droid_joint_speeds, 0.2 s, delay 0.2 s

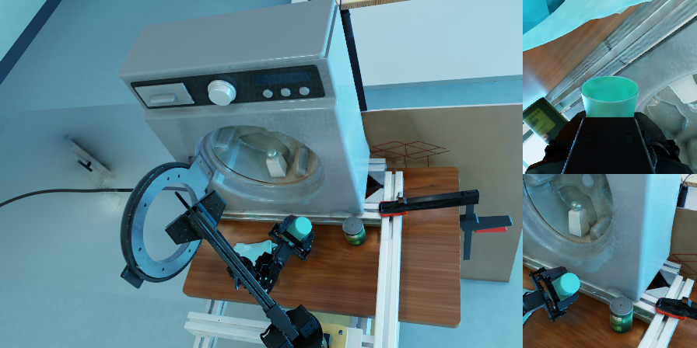R joints 51 40 60 72 -88 -129, 249 57 72, 94 -34 -6, 30 72 63, 45. Camera -197 -253 927, 52 39 -76, 23 -92 -31

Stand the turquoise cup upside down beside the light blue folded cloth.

[0.02, 0.34, -0.13, -0.04, -0.14, -1.11, 0.32]
